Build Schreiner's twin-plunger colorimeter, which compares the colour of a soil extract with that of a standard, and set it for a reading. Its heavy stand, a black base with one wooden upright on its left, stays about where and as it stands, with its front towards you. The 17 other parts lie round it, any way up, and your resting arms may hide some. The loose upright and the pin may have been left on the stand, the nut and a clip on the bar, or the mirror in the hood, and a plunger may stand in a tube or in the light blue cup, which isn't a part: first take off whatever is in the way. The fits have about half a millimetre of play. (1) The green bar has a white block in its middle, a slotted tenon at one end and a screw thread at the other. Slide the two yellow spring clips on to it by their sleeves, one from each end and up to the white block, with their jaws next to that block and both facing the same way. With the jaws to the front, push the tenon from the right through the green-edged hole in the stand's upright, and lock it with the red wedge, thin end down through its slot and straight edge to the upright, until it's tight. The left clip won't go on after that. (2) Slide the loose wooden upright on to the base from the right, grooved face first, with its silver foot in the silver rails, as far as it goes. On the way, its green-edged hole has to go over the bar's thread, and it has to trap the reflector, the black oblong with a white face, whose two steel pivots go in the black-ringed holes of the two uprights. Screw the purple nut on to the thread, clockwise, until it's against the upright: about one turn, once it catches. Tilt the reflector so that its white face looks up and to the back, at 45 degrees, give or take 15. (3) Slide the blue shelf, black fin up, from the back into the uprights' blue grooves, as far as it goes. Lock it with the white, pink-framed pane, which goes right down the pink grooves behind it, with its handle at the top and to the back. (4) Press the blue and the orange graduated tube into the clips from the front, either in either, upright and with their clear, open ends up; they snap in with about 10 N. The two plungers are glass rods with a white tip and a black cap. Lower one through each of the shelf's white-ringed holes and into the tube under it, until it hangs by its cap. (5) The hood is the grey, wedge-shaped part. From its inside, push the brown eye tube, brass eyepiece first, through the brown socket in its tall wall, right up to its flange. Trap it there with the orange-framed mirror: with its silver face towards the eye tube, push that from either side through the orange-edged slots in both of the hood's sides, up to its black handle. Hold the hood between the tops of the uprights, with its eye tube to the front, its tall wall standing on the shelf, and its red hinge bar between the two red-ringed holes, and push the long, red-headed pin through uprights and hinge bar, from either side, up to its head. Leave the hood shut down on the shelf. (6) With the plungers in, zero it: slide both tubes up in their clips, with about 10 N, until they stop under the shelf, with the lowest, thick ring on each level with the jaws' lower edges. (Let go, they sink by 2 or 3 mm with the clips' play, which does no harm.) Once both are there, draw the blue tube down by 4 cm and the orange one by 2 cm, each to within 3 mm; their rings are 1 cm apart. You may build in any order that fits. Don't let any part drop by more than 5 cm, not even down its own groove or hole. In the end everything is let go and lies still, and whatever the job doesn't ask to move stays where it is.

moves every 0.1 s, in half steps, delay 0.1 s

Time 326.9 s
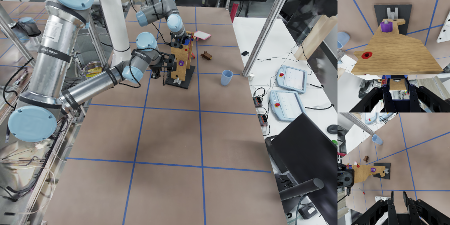C555 R490667439511589543479545413032 L527669529522570568405500530047

R554490692492450490500 L467430504477458496500
R554480698492442490500 L467432541470442495500
R553472696489434489500 L465440580463428493500
R552466692489430487500 L465450613458420493500
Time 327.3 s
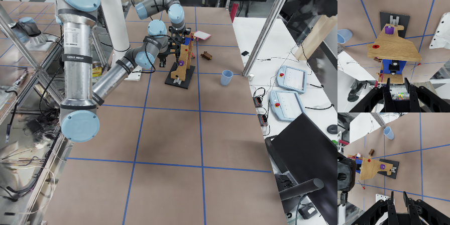C555 R497666461506590542497542409032 L523661527513576564401503516047

R552462688487426488500 L464464634456414491500
R551460686486422486500 L465472647454410492500
R551462684486420486500 L465482653454408492500
R550466682486418486500 L466490655452408493500
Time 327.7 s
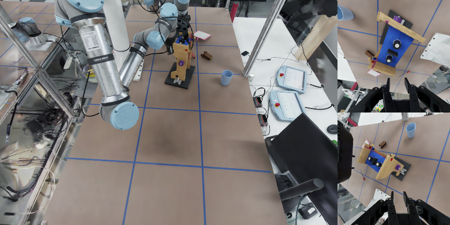C555 R503662484499593538527537411032 L519656542495586550402506481047

R550470682486416486500 L467496657452408493500
R550476682486416486500 L468502654451406491500
R551482684486416486500 L467506652451406491500
R552488684486416486500 L468510650451406491500
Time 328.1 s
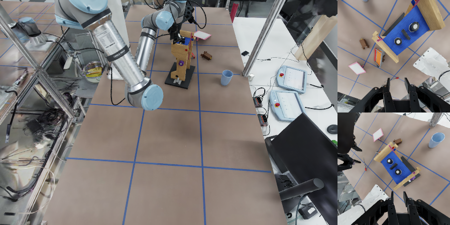C555 R510659505492595531558529424032 L515655560483595527417501444047

R553498685486416486500 L468516648451406491500
R554504687487418488500 L467518646452406493500
R553514685487420488500 L467522642452408493500
R552520682487422488500 L467524640452408493500
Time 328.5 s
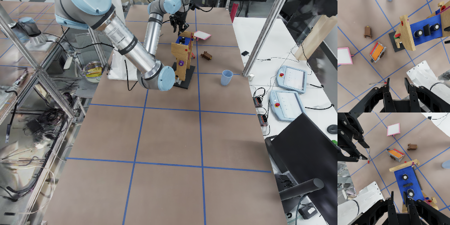C555 R517659527489597522582521447032 L512658577482598500445490417047

R550530678489426487500 L466528638453412495500
R548536672489430489500 L463528637455414494500
R549550674489430489500 L463528635457420495500
R550562676489432489500 L464526632459426494500
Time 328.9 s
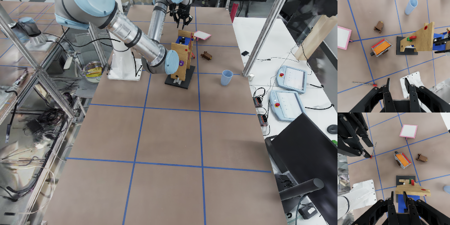C555 R523662549488598513595515474032 L508662593490596475477473406047

R550580676489432489500 L466522623466436496500
R549596674489432489500 L469516613471446496500
R543616659489436489500 L474510592479458495500
R537634644489440489500 L480506574484470498500
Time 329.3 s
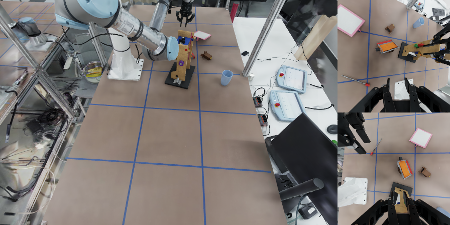C555 R530671569490599505600510501032 L504665608500591460503460409047

R526652616492448490500 L487502550490480497500
R519666592493454492500 L492500533493488498500
R509662561495466493500 L497500519497494499500
R502654538496476495500 L500500511
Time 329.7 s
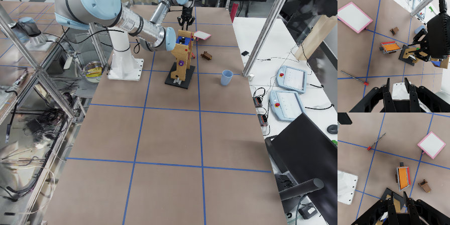C555 R534689584494600500597506523032 L502666615506589455511455412047

R497626520499484498500 L500500506
R495602510499492498500 L502500506
R494568507 L501500504
R496544501
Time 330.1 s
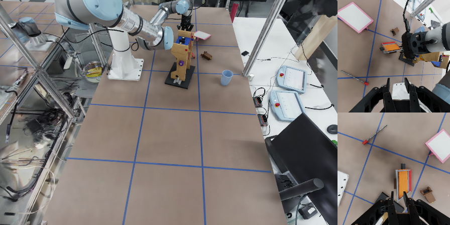C555 R534704588495600498595505531032 L502666615506589455511454412047

R497528499
R497514499
R497508499
hold
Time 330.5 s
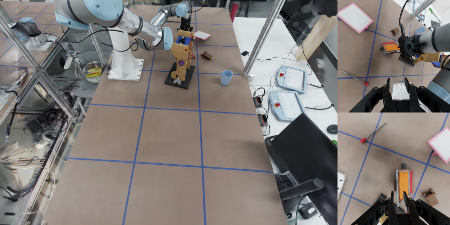C555 R534709588496600498595505531032 L502666616506589455512454412047

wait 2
R500496500
R500496500
R500496500
R501496502
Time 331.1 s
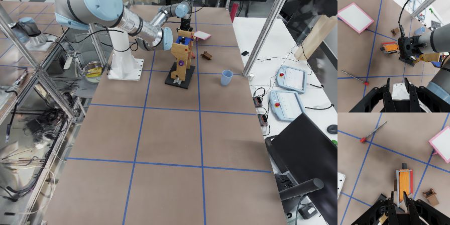C555 R533709588495600498595505531032 L502666616506589455512455412047

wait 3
R502512499
R502526499
R502554499
R501580497
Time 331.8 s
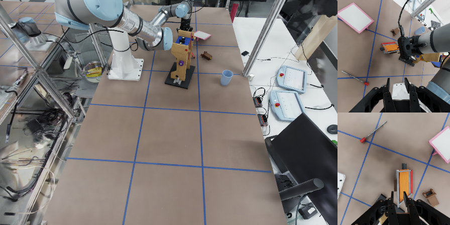C555 R534710588495600498595505531032 L502666616506589455512455412047

R497588499
R497588497
R497576497
R497566497
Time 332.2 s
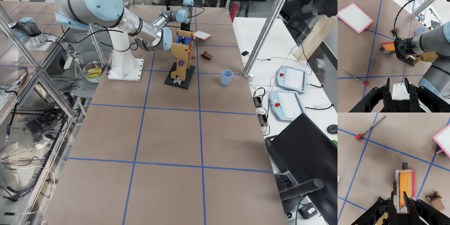C555 R534719588495600498595505531032 L502666616506589455512454412047

R497546499
R498530501
R496516501
R497506503
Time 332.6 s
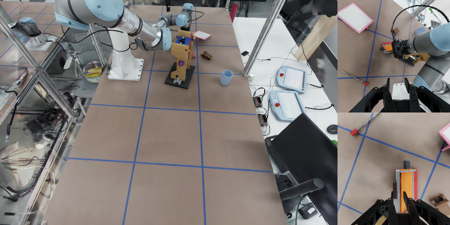C555 R534725587495600498595505531032 L502666616506589455512454412047

R497504503
R497502503
hold
hold
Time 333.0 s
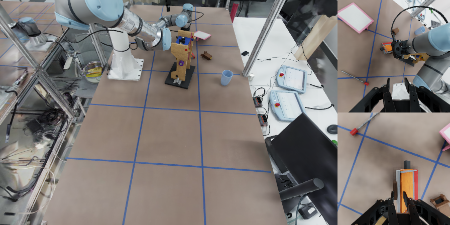C555 R534726587495600498595505531032 L502666616506589455512454412047

hold
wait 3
R502500499501500502468
R502500499501500502468
R502500499501500502468
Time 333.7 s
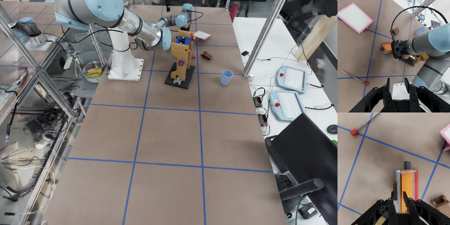C555 R533726588495600498595505531032 L502666616506589455512455412047

hold
R504498499500500500482
R504498499500500500493
R502498499500500500493
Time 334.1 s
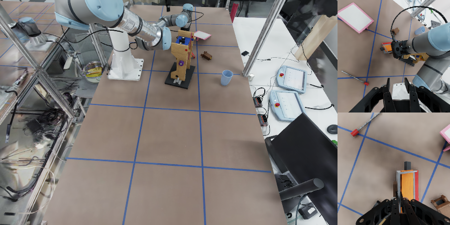C555 R533726588495600498595506531007 L502666616506589455512455412047

R502498499500500500493
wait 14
R498492501
R498482501
R498462501
R499446498
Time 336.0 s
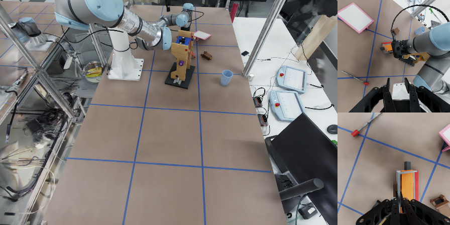C555 R533725588495600499595506531007 L502666616506589455512455412047

R500434496
R503426492
R503434492
R502444493
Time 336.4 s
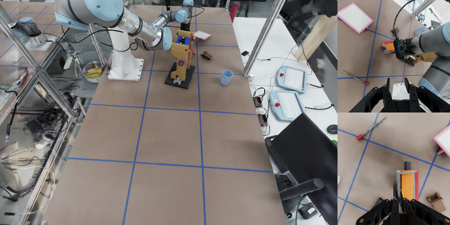C555 R533717589495600499595505531007 L502666616506589455512455412047

R502462493
R502478493
R502490493
R502498493
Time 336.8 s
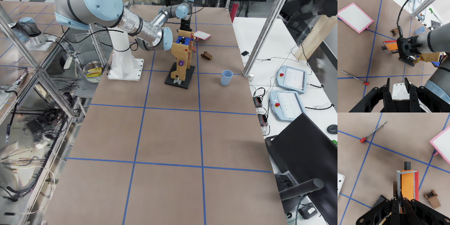C555 R533711588495600499595505531007 L502666616506589455512455412047

R502502495
R502504495
R502504495
R501504497
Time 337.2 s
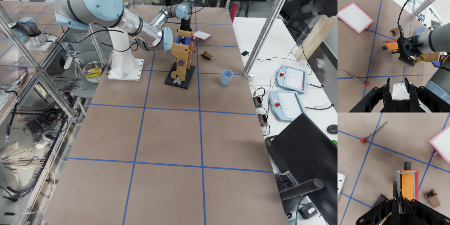C555 R533711588495600499595506531007 L502666616506589455512455412047

hold
hold
hold
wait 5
R513486495 L511512502502498499487
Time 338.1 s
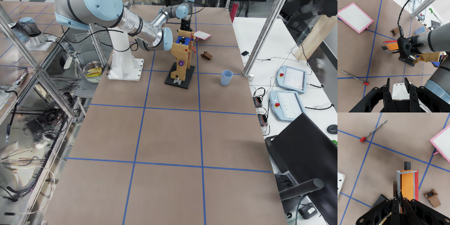C555 R534711587494600498595506531007 L502666616506589455512455412047

R525476488502500499493 L521524505503496497487
R554452468506500498493 L544550509512488491487
R582430451507502495493 L560570511516482487490
R607410422510502494493 L581594515528472478500
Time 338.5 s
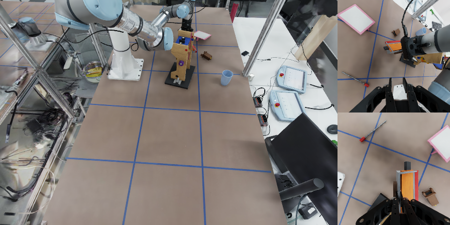C555 R536709586495600499595505531007 L505669616509590457513456411035

R627396397512502491493 L596610520537464473500
R633386373512500491493 L603618522543456468500
R633380356511496489493 L608622522548450464500
R618384336510494487493 L607622521552446463500
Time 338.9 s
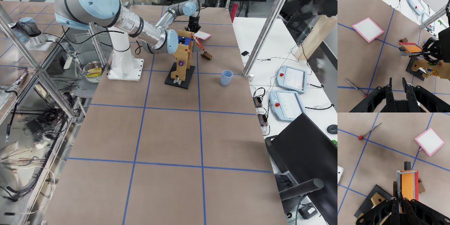C555 R550697575498600504595501531007 L516681618523593472522467408034

R607388323510492487493 L606620519555444459500
R585398306508490486493 L605618515557442458500
R568406295506488487493 L603618511558442456500
R544420283503486486493 L602616509558442456500
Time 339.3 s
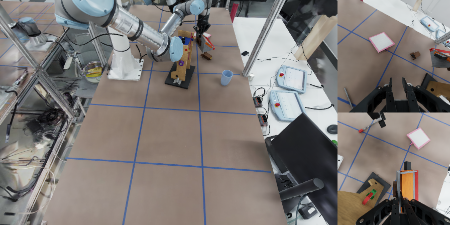C555 R564684555503600508594495534007 L529696621541591501540483410034

R524430276501486487493 L601616506558442456500
R500444270499486487493 L601616506558442456500
R482454267497486488493 L603616505556442457500
R463466268496486491493 L604618509555444459500
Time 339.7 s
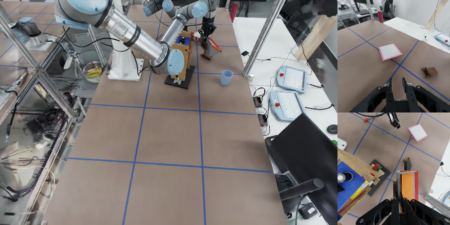C555 R568675529508599509591489539007 L542711623552578534560495420034

R446474268494488491493 L605618515553446460500
R430482272493490494493 L602612529548452464500
R416488275492490497493 L598606541543458468500
R403492280491492499493 L586590556534468476500
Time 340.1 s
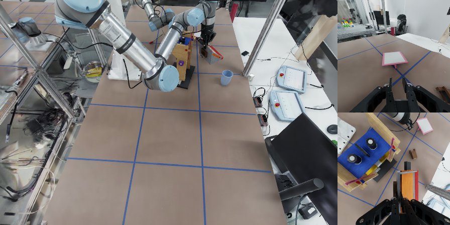C555 R563672501511599508589487544007 L554726625552559561576500435034

R395496286492494501493 L578576568523478482500
R385498294493498503493 L562556566515486488500
R380500302491500504493 L549542558508492493500
R371500308492502507493 L533526541503496497500
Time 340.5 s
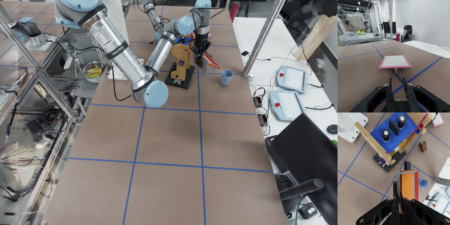C555 R551672475511599504588488547007 L563736632549547573583501444034

R362500311493506509493 L520514524
R352502315492508512493 L511508513
R345502318492512514493 L507504508
R345502329493516516493 L504502505
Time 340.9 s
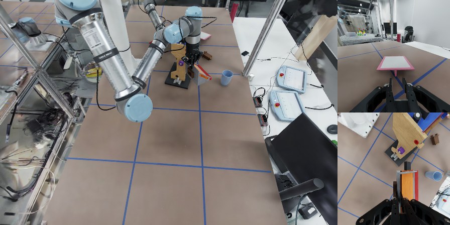C555 R535673452508600501589493546007 L566738636549546574583500445034

R345502339496520517493 L503500503
R361500363498522518493
R373500384498522516493
R399498413499518513493
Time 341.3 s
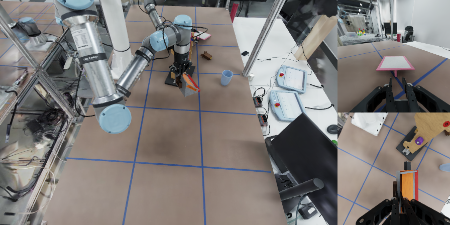C555 R517673433501600498592500539007 L567739636549546574583500445034

R421498434500516511493
R446498457499510509493
R468498474500506504493
R482498486
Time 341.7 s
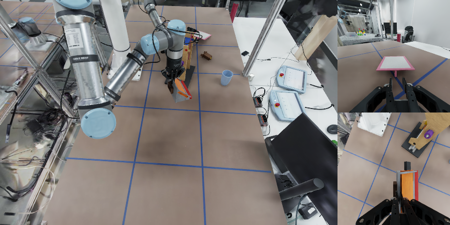C555 R507673424496600498594505533007 L567739636549546574583500445034

R491498493
R494498496
hold
hold
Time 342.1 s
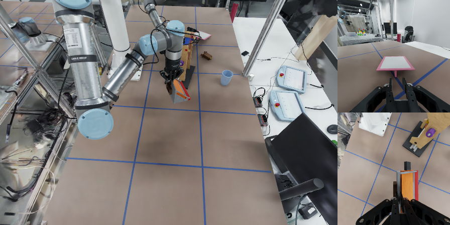C555 R505673423495600498595505532007 L567738636549546574583500445034

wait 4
L506506510
L513514523
L526526544
L538534565
L542536569
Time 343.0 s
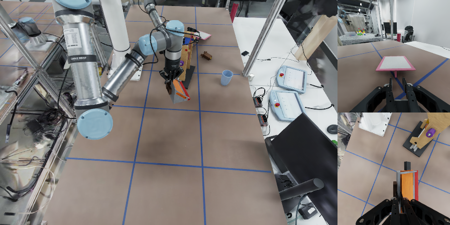C555 R505673423495600498595505532007 L568740638549546574583500445034

L541536568
L536530559
L530526550502498499500
L521518537
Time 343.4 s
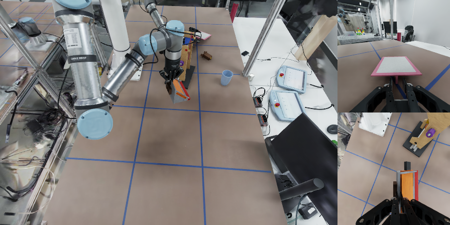C555 R505673423495600498595505532007 L573744646549546574583500445034

L514512525
L508506514
L506502509
L504500505
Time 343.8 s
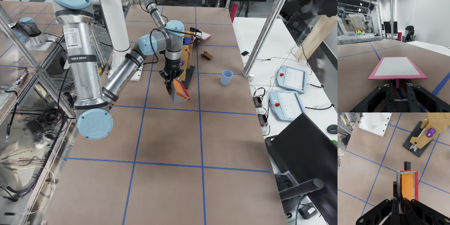C555 R505673423495600498595505532007 L575746649549545575584500445034

hold
hold
hold
hold
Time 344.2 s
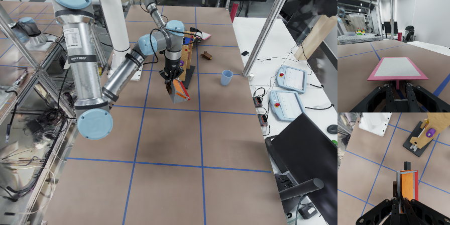C555 R505673423495600498595505532007 L575746650549545575584500445034

hold
L499500498500500500466
L499500498500500500466
L499500498500500500466
L498502501
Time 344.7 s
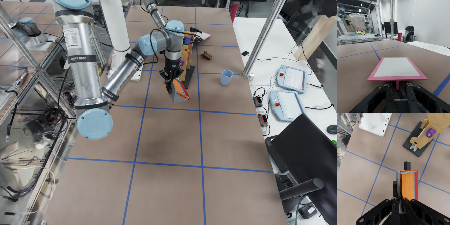C555 R505673423495600498595505532007 L575746650549545575584500445027

L498502501500500500480
L498502501500500500491
L498502501500500500491
L498502501500500500491
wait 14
L500492500
L500482500
L500462500
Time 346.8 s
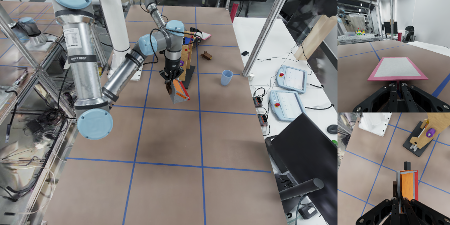C555 R505673423495600498595505532007 L575746650549545575584500445009

L502440499
L502426499
L503416501
L503424501
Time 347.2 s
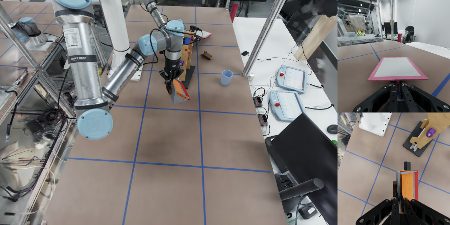C555 R505673423495600498595505532007 L575741649549545575584500445009

L503432501
L503452501
L504468500
L504480500
